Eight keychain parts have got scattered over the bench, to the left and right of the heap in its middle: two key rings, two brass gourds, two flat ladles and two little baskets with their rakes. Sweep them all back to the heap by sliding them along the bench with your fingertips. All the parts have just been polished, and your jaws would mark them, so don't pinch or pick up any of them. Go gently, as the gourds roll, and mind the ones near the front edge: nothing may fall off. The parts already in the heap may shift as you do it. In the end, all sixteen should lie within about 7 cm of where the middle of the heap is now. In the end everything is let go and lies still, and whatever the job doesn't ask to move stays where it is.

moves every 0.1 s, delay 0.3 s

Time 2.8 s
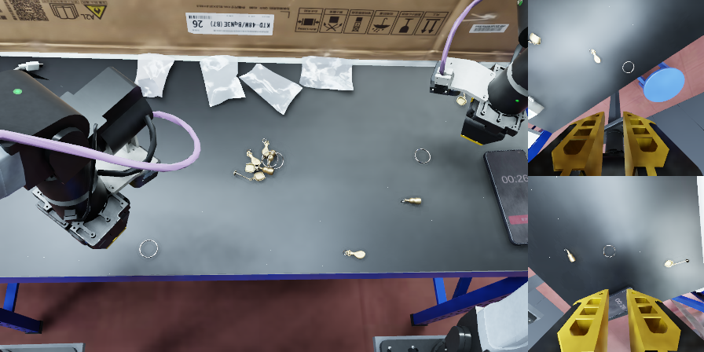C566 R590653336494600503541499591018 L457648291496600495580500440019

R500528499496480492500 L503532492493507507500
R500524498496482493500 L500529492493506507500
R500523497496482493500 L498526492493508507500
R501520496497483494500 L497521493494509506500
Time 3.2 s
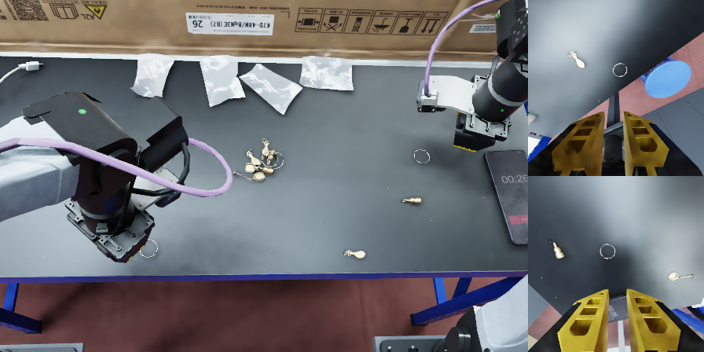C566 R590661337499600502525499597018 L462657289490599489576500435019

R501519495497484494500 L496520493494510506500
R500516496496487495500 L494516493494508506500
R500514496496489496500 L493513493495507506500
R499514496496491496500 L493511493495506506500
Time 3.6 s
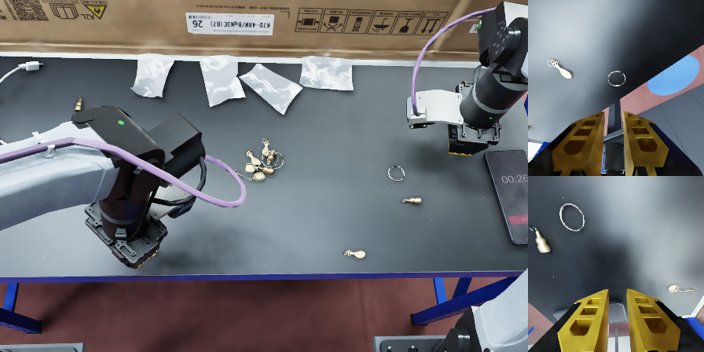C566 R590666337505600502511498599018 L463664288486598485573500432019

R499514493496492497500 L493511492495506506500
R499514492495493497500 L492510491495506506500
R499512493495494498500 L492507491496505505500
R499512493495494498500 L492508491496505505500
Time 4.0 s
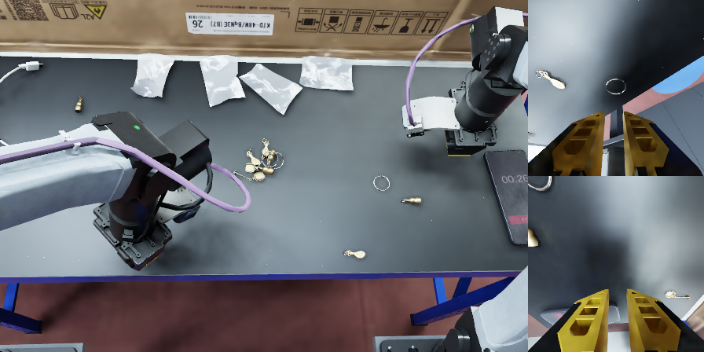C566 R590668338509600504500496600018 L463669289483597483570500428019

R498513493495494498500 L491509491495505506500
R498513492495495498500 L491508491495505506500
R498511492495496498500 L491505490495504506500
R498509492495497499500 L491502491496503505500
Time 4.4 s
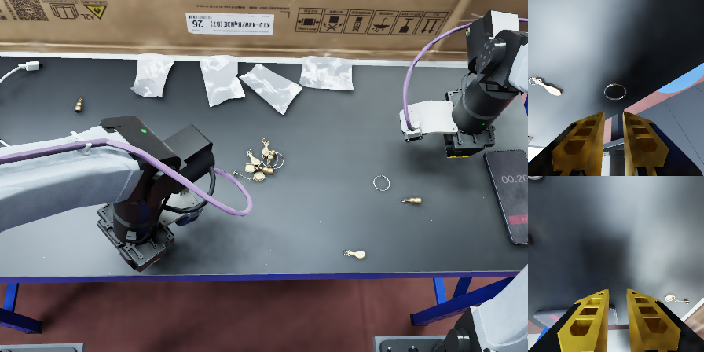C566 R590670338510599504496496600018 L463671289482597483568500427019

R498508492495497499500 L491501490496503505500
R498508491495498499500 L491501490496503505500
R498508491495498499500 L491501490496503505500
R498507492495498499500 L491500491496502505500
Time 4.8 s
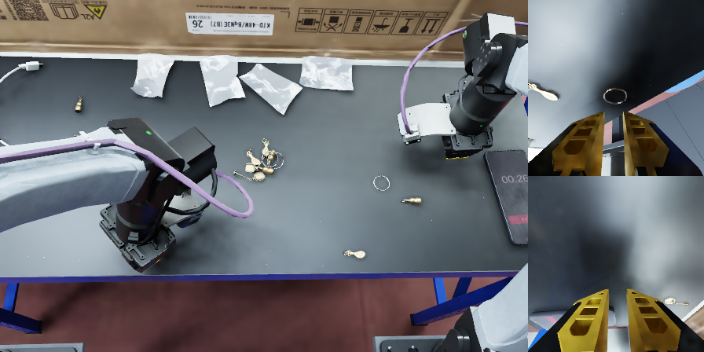C566 R590671338511599505494496600018 L463673289481596482567500426019

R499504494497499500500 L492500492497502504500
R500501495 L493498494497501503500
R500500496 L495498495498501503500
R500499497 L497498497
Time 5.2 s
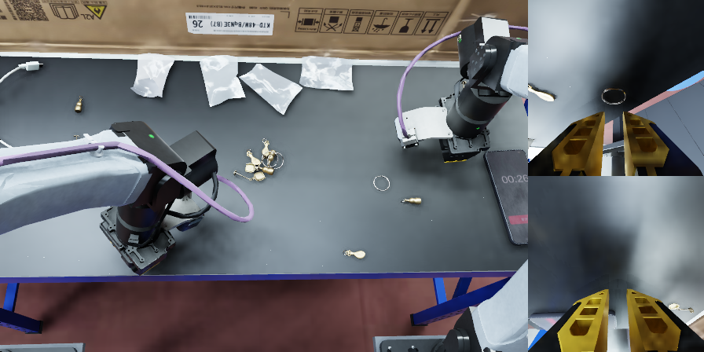C566 R590673337512599502492499600018 L463674288479596482566500424019

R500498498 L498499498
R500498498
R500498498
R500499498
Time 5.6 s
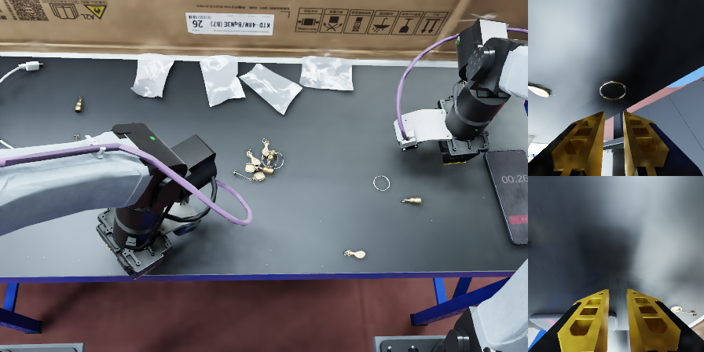C566 R590673337512599502492499600018 L461673287476595480565501424019

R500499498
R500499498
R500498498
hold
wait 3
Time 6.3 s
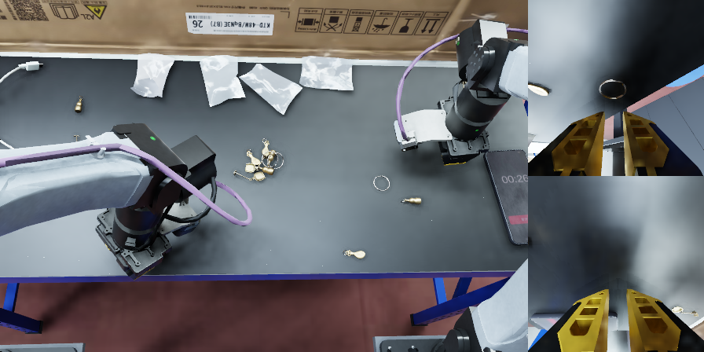C566 R590673336512599501492500600018 L461673286475595480565501424019

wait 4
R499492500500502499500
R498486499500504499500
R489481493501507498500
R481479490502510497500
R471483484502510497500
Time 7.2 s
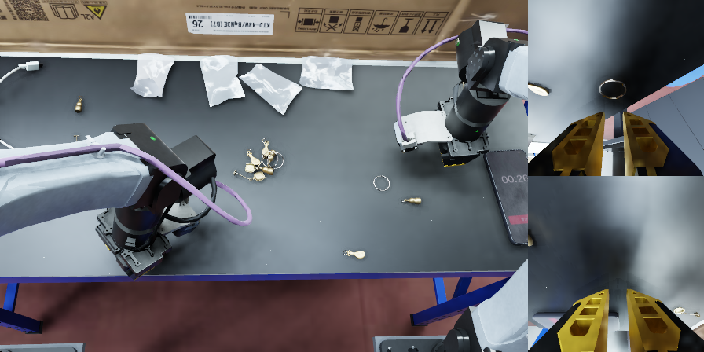C566 R590673335512599499492502600018 L461673286475595480565501424019

R467491476500511497500
R475498478499511497500
R479501480499512497500
R482501485501512497500
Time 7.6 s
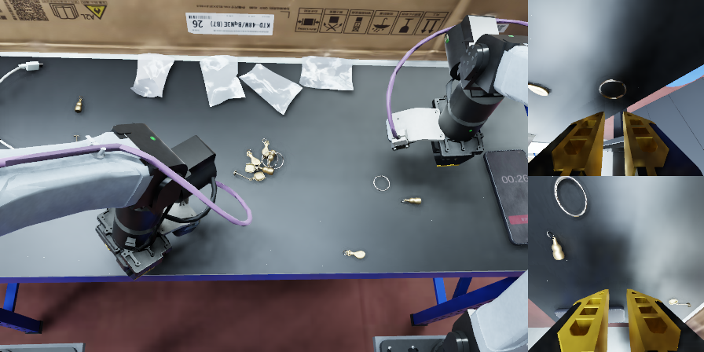C566 R583668332512599501497500600018 L461673286475595480565501424019

R482501485501511496500
R487499490501508497500
R491502494501508497500
R495505496501508497500
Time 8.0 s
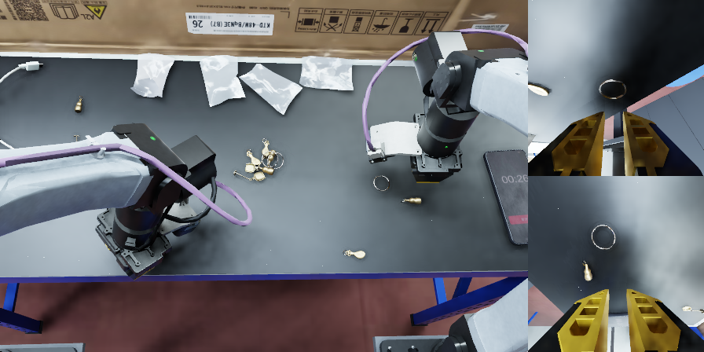C566 R575668325514599498504502600018 L461673286475595480565501424019

R494507495501508497500
R494508497502507497500
R495507500502506498500
R497508503503505498500
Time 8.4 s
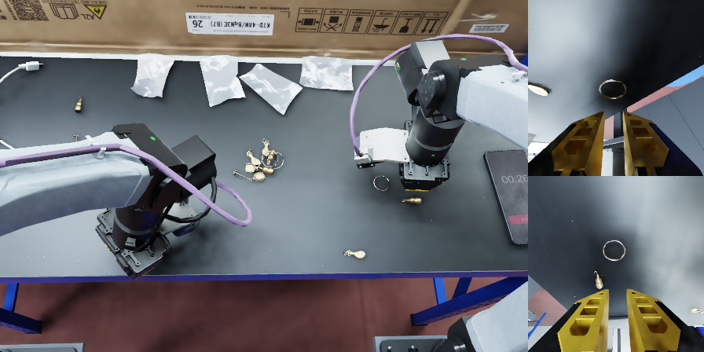C566 R572669322515599497510502600018 L461673286475595480565501424019

R497509506503505498500
R497512507503504498500
R498510509504503498500
R498510509504503498500
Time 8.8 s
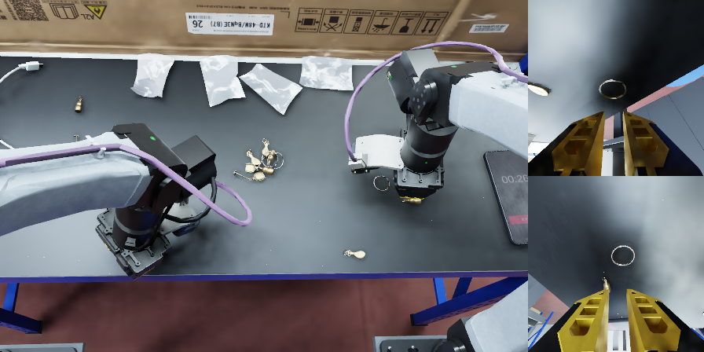C566 R571670319516599494515504599018 L461673286475595480565501424019

R499509508503502498500
R498508509503502498500
R498508508503501499500
R499508508502501499500
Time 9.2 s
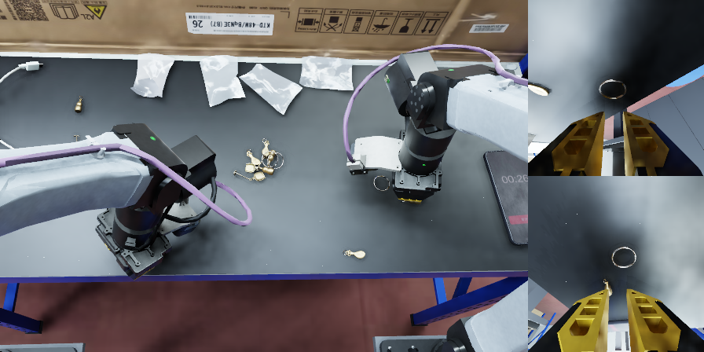C566 R570671318516598494517503599018 L461673286475595480565501424019

R499507507
R500505505
R499501504
R499499503
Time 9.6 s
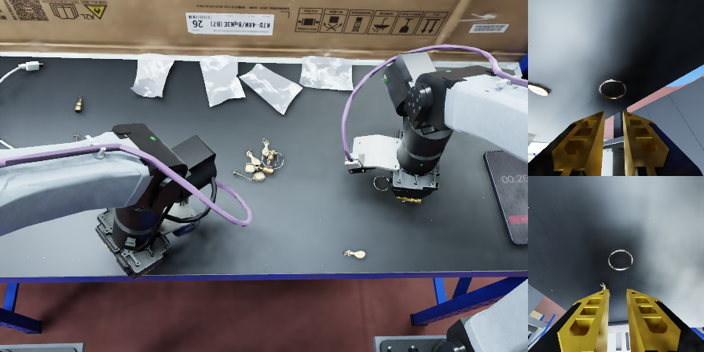C566 R570672320517598496517501598018 L461673286475595480565501424019

R499499502
R500499502
R500499501
hold
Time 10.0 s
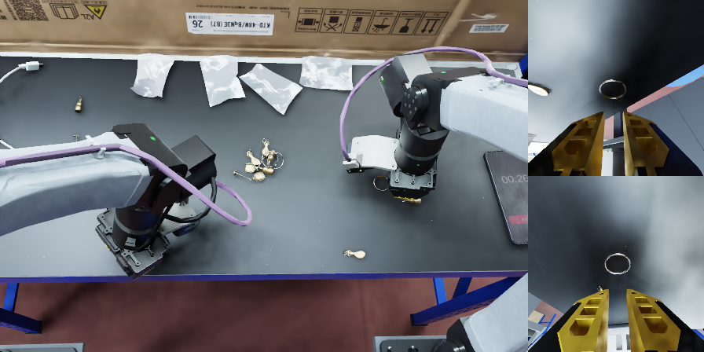C566 R570673320517598496518501598018 L461673286475595480565501424019

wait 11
R499503500500501499500
R497508500500502499500
R496512500500503499500
R495514501500504499500
R497512501501503499500
R498509501501503499500
R496507501
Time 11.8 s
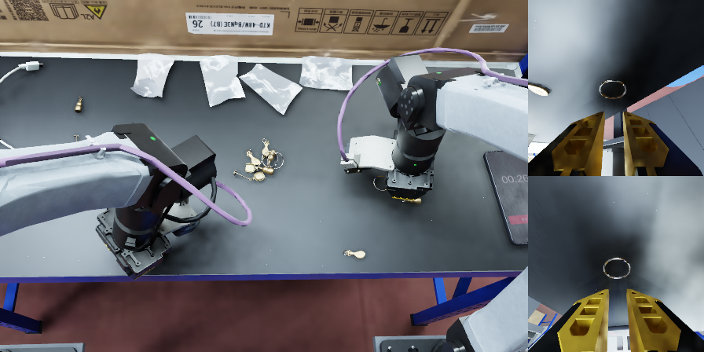C566 R569675320518598495519502598018 L461673286475595480565501424019

R492508501
R486508503
R480507504501501499500
R472507505
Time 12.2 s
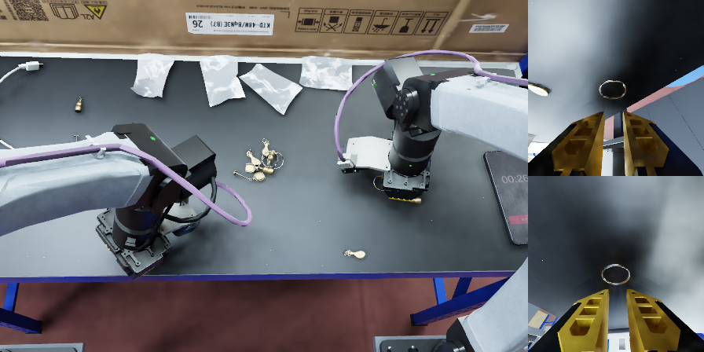C566 R569676321519598495521501598017 L461673286475595480565501424019

R468507504499502500500
R465507502
R465509500498503500500
R466511497497503500500
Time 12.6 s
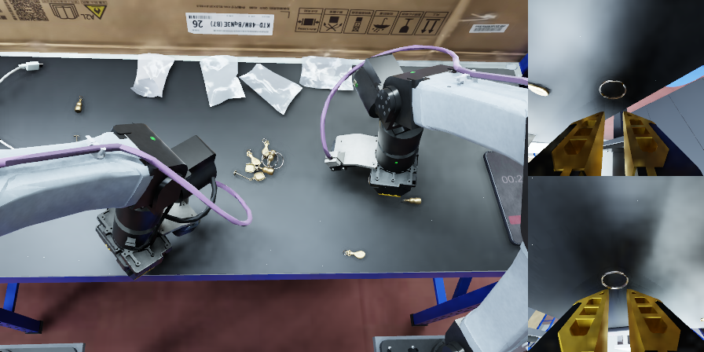C566 R564676323522597497519498598017 L461673286475595480565501424019

R465510495496504500500
R465512494495504501500
R464511493495504501500
R464513492495504501500
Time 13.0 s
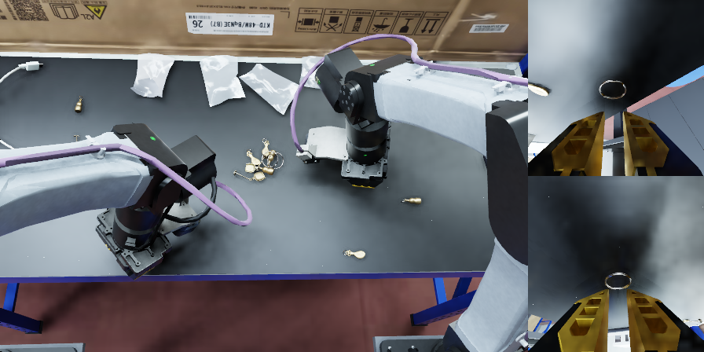C566 R554676326525597500518496598017 L461673286475595480565501424019

R464512492495504501500
R464512492495504501500
R457515491494504501500
R462514491494504501500
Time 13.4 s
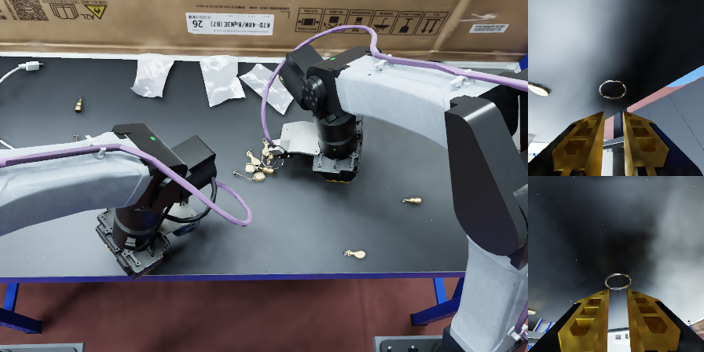C566 R544676328526596500518495598017 L461673286475595480565501424019

R471515487494504502500
R478518485493505502500
R477517488493505501500
R480516489494504502500
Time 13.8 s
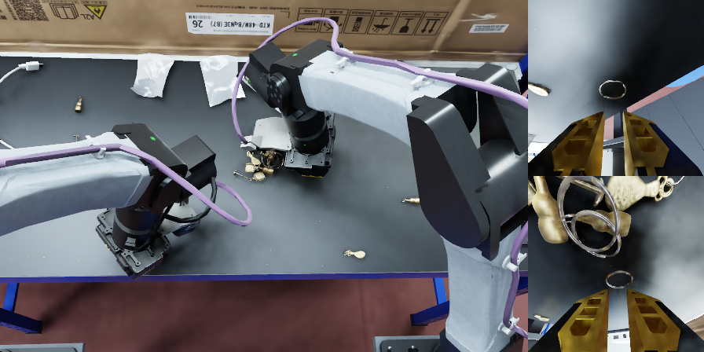C566 R534676330527596502516494598017 L461673286475595480565501424019

R481515489495503502500
R484515489495503502500
R484514490495503502500
R484515490495502502500
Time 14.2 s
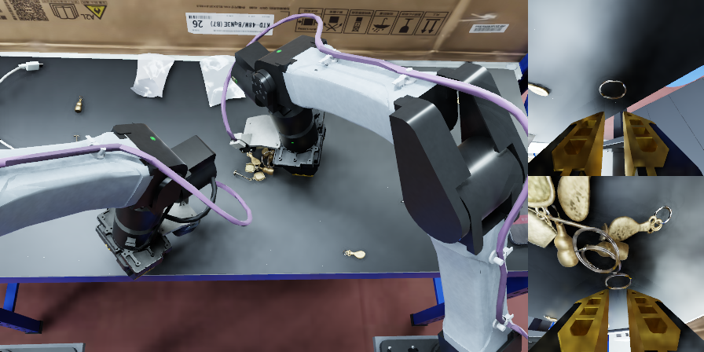C566 R530676330528596500519495598017 L461673286475595480565501424019

R487514490495502501500
R487514490495502501500
R487514490495502501500
R489514490495502501500
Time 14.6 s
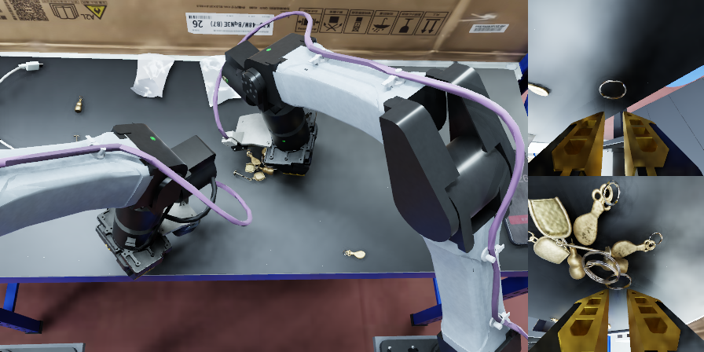C566 R527676331528596499520495598017 L461673286475595480565501424019

R492514490495501501500
R494513489495501501500
R494513489495501501500
R495513489495501501500
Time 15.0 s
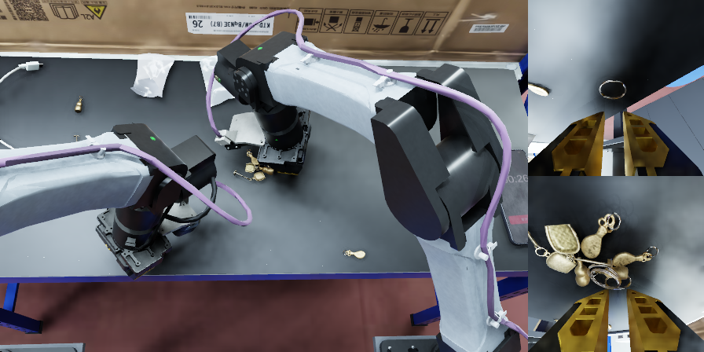C566 R525676331527596499520495598017 L461673286475595480565501424019

R500500500500500500500
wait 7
R499495499500502500500 L501502501
R499490499500503501500 L501505502
R499482499500506501500 L501508503500501500500
R501476497499508501500 L501510504
R506469492499510501500 L500511502499502500500
R511465487498511500500 L499511501
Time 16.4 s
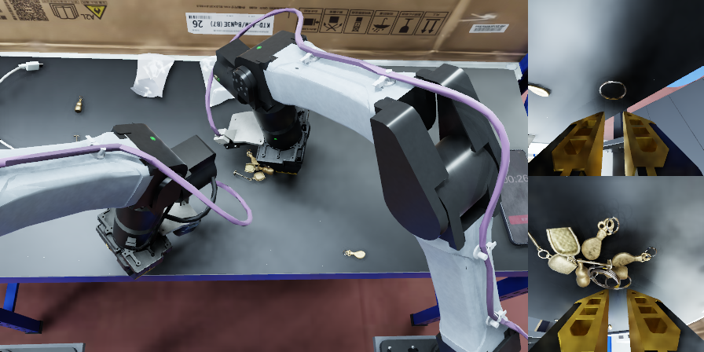C566 R524676331527596499521495598017 L461673287476595481565501424019

R519462478498512500490 L498509500
R523458472499513501490 L498507501
R529464463500513502495 L501506502
R532473459499513501500 L503506504498502501500
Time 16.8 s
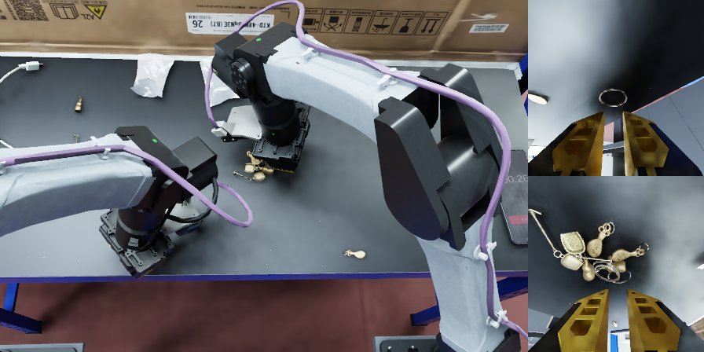C566 R523673330525597497528496596015 L462675287477595481565501424019

R533482459499513501500 L507506507498502501500
R530487464500514502500 L511505510
R529490466502514503500 L517505515
R527491469504514504500 L523505520
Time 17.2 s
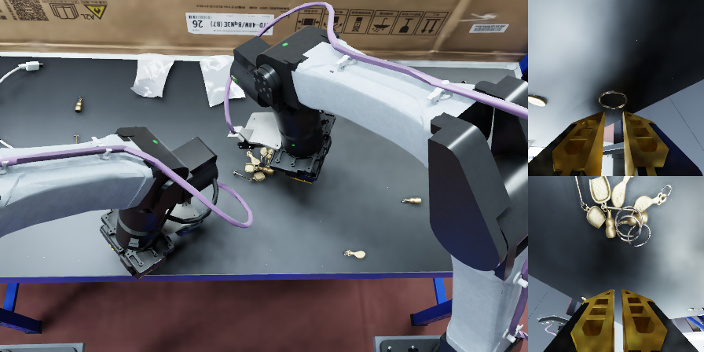C566 R530665320524597493537498593005 L462676287476595481564501424019

R526491469505514505500 L529505523502502497500
R526492470505514505500 L530504523501502498500
R525494471504514505500 L530504521
R525495471504514504500 L529505520
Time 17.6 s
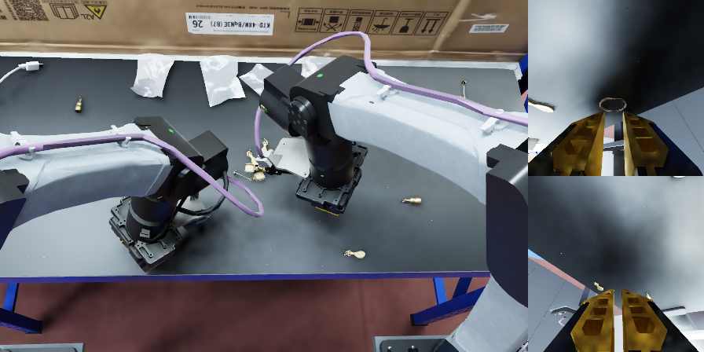C566 R539664307523597489546499589005 L465676290474594479564501423019

R522497473503514504500 L526505518
R521498475503513504500 L525505517
R518501479503513504500 L525505517
R517504481503514504500 L524504517
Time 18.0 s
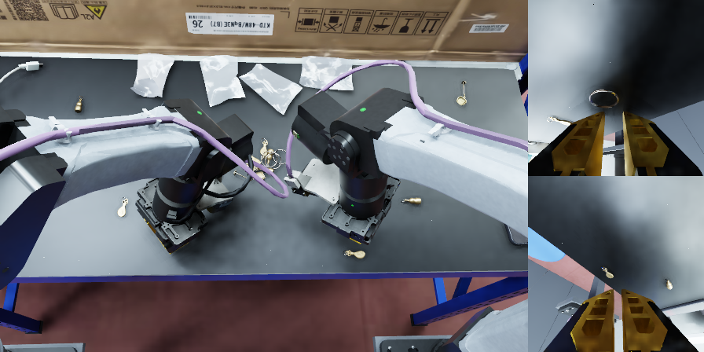C566 R547663297520597488556499583005 L474676297475595481563501422019

R513507486503512503500 L524505516
R510509490503511503500 L523505515
R506509495504508503500 L522502515
R504509498504507503500 L522503514
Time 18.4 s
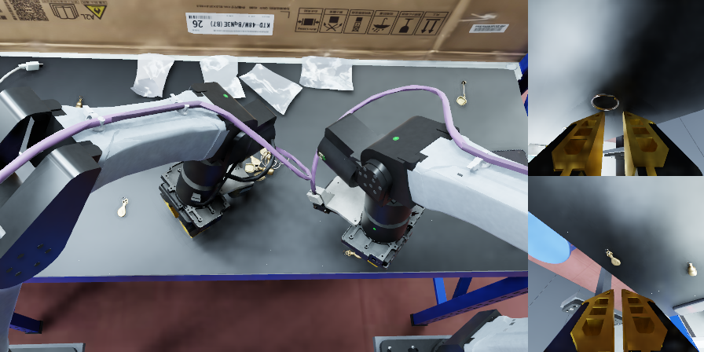C566 R553664289516598486564500577005 L481676304476595482562501422019

R502505501504506503500 L521503513498500502500
R502502502504505503500 L518504511497500503500
R502500502503504502500 L517504510496500503500
R503500500502503501500 L516505509496499504500
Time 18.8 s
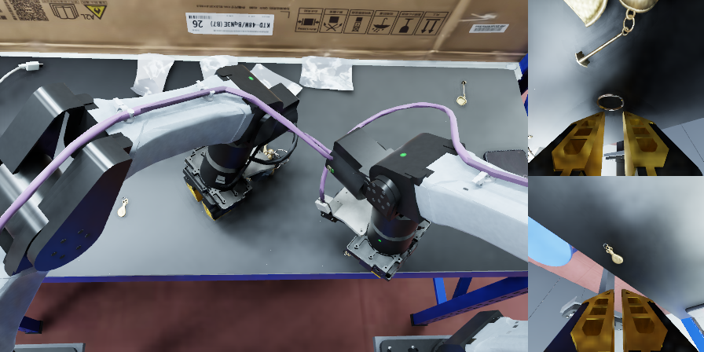C566 R555668287515598486568500573005 L490676311477596484562501422019

R504501499502503501500 L509505504496499504500
R504501499502503501500 L507505501496499504500
R504501499502503501500 L506506501495500504500
R502501500502502501500 L508506503496500503500
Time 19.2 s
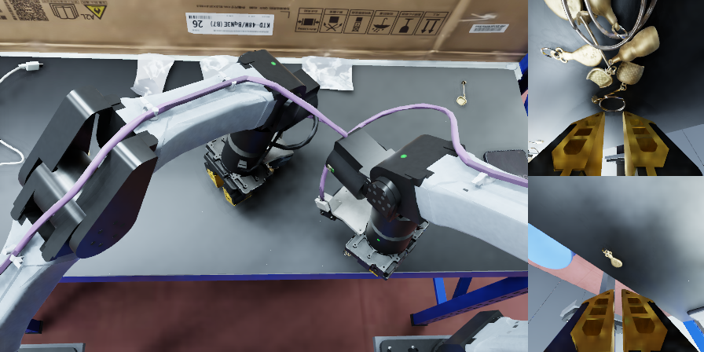C566 R554669287514598487569500572005 L497676317478596484562502422019

R502502500502502501500 L505506499496500503500
R503502499 L503505497496500503500
R503502499 L503505498496500503500
R503502499 L505505499497500503500
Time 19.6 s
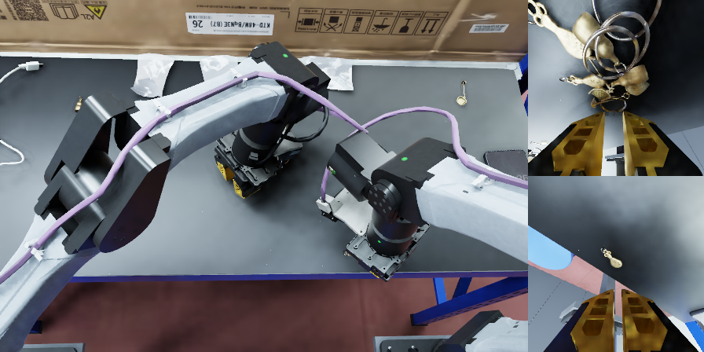C566 R555669287514598487570500572005 L500676319478596484562502422019

R502502500 L503506498496500503500
R503502500 L502506497497499503500
R503501500 L502506497497499502500
R503501499 L501506497497499502500
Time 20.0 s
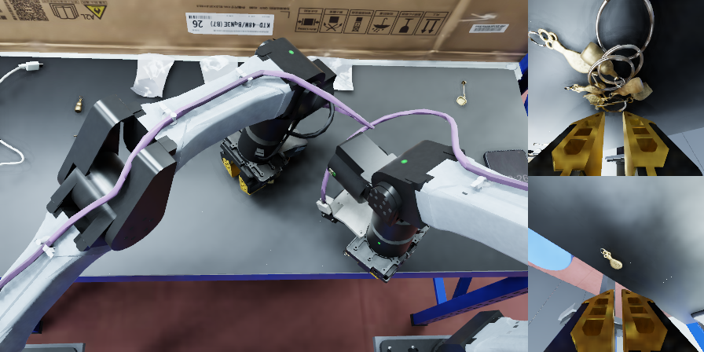C566 R555670287514598487570500572005 L502676321478596484562502422019

R503502499 L500506496497500502500
R503503498 L498507495497500502500
R503504499 L498507494497500502500
R500500500500500500500 L500500500500500500500
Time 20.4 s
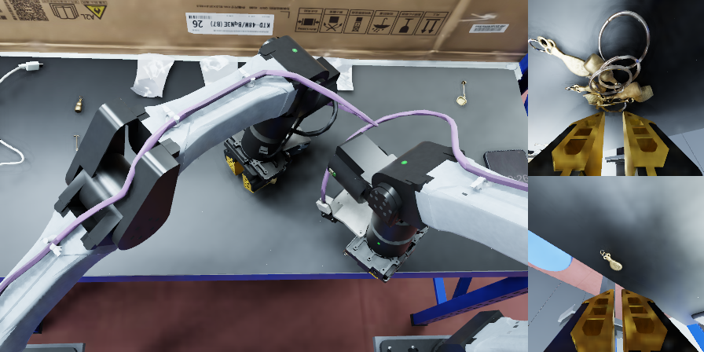C566 R555671287513598488570499572005 L503676322478596485563502422019

R500500500
hold
hold
hold
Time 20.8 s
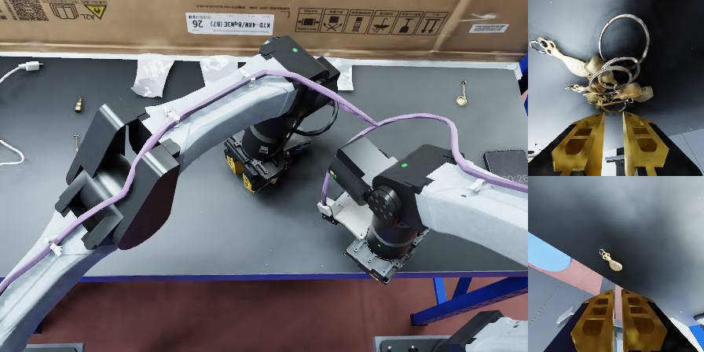C566 R555672287513598488570499571005 L503676322478596485563502422019

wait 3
R500503500 L500495500
R499508501501501501500 L500489500500502499500
R499512501 L500480500501504499500
R500516500500502500500 L499471500501505498500
R500517499 L494461499502507497500
R499516500500503500500 L490453497502508497500
R499515500501503500500 L478449494502508497489
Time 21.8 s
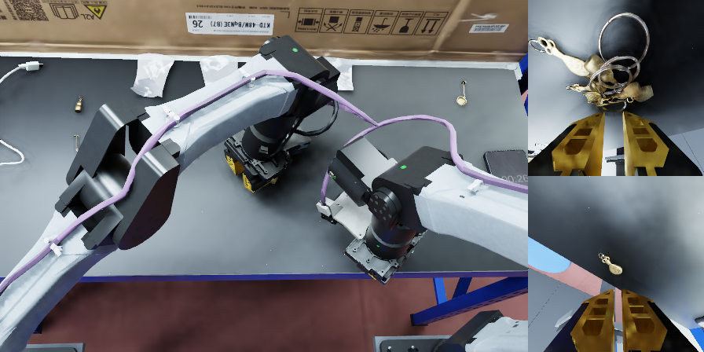C566 R555673287512599489570499571005 L503675322478596485562502422019

R500514500501503501500 L468451492502508497489
R500511500 L458465491502508498500
R500508500 L460477496503508495500
R497505502 L460487502505508494500
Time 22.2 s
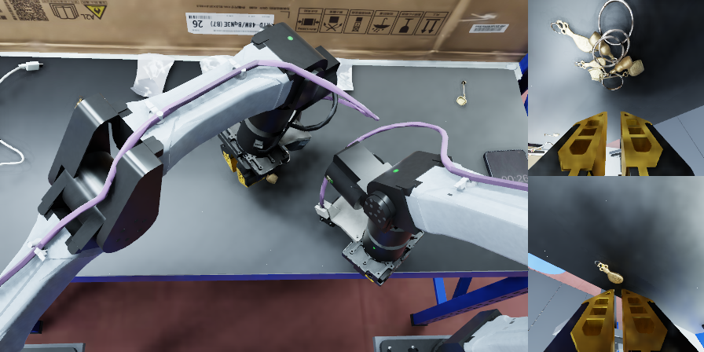C566 R555676287513598488571499570005 L500666319478597485558501419009

R494503505 L462492504506508493500
R489501510 L463492503507508492500
R484501515 L464491503507509492500
R478502521 L464491504508509492500
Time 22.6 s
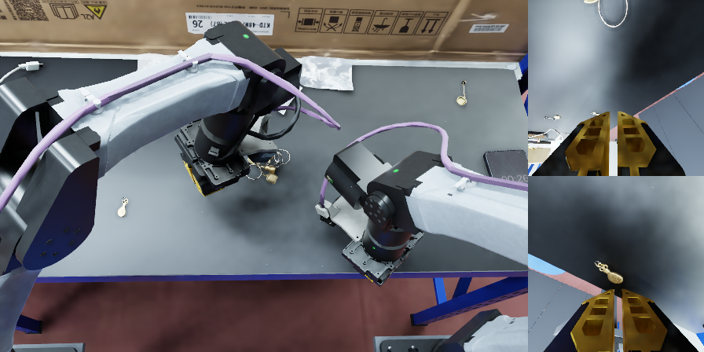C566 R555676287513598488572499570005 L485661312476596483553498415005

R475503524 L464491504507509493500
R472503524 L463492502507509493500
R471505524 L464492502506509494500
R470503525 L466492502506509494500
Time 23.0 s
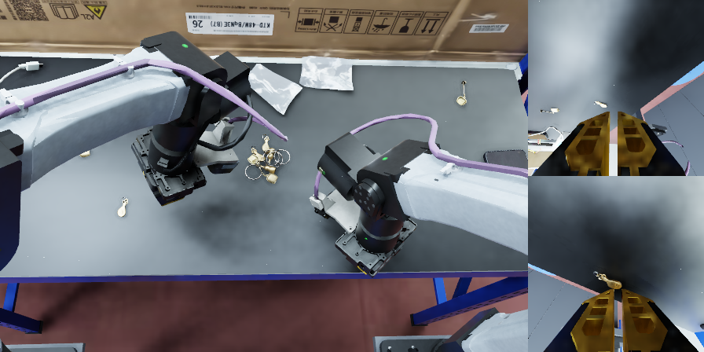C566 R552676290514598486573500568005 L472661308478597485548497412005

R470501525 L469492503506509494500
R470503525 L472495502506509495500
R471505524 L475497502506510495500
R474506521 L482501504506509496500
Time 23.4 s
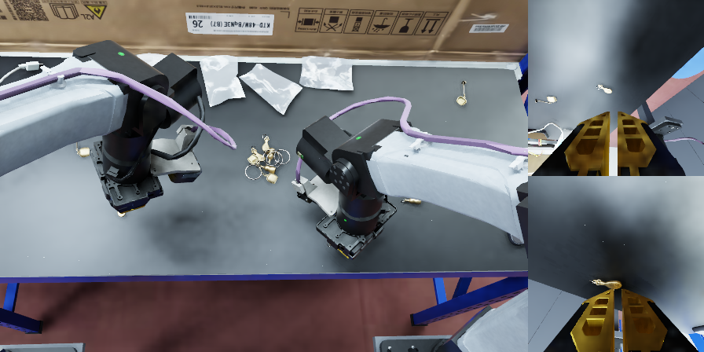C566 R546676296514598486573499568005 L459660305481597487543497410005

R475508520 L486504506505508496500
R474509520 L492505508505506496500
R473509520 L496504509505505496500
R473510521 L499499510506504497500
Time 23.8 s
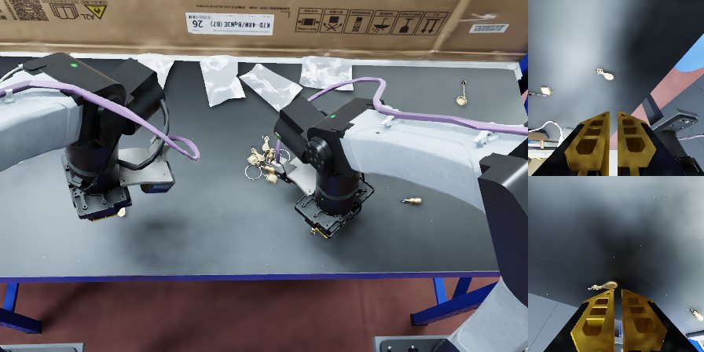C566 R538676304512598488573499568005 L451661303483598489538497407005

R472511521 L501495510506503497500
R472512522 L500493509505502497500
R466512528 L500492508505501498500
R466509526 L500492507505501498500
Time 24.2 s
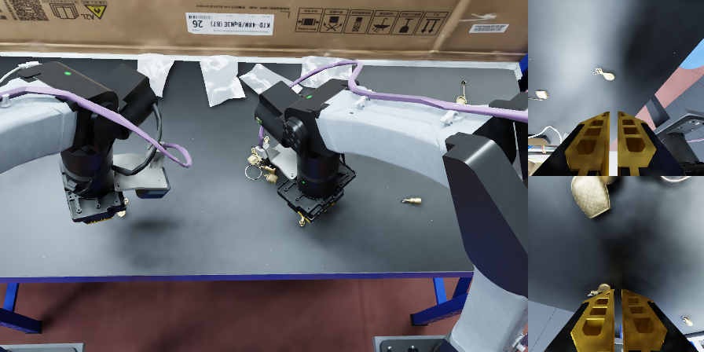C566 R533676309513598487573499568005 L450663303483598490534496406005

R465509528 L500491508505501498500
R475508517 L500491508505501498500
R484510508 L500491508505501498500
R487510505 L500491507505501498500
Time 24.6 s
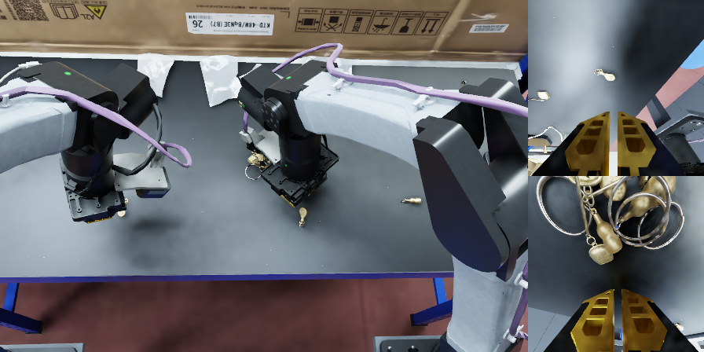C566 R525676316512598488573499568005 L450663303484598490534496406005

R489512503 L500491507505501498500
R489512503 L500492507504501498500
R491512501 L500496506503500498500
R490512502 L500498505
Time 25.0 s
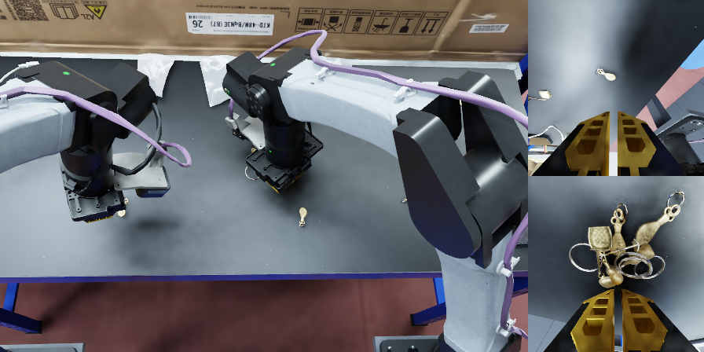C566 R520676321511599489574499568005 L450662304484598492533498406005

R490511502 L501498504
R490511502 L501499503
R492511500 L502499502
R493511498 L501500502
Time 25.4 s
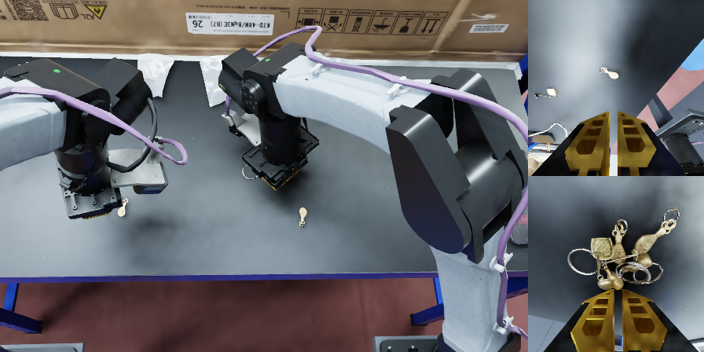C566 R519676322511599489574499568005 L450661305485599494533499406005

R494510498
R494511498
R500500500500500500500
hold
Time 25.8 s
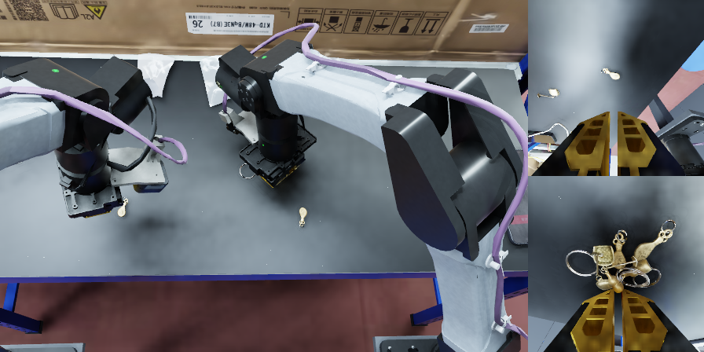C566 R518676323511599489574499568005 L450661305486599495533500406005

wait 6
R500492499500499500500 L500503499
R500484499500497500500 L500506498
R505471494500495500500 L500510497
R509458488499494500500 L499515495
R518456477499493499500 L498519492
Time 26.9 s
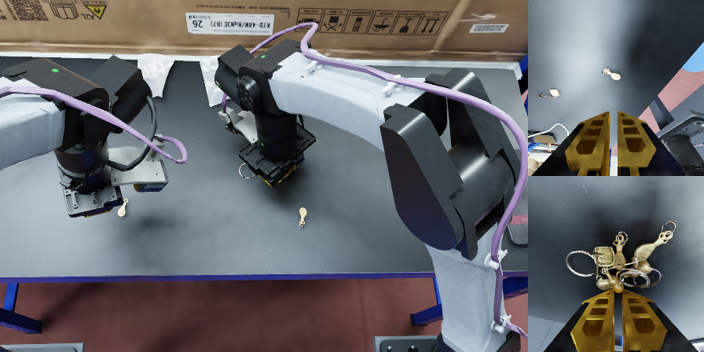C566 R518676323511599489574499568005 L450661306486599495533500406005

R526460467499493499500 L498521491497500502500
R531471460498493498500 L498521492497500502500
R531485459498492497500 L498522493497500502500
R526492463498492498500 L497524491496500503500
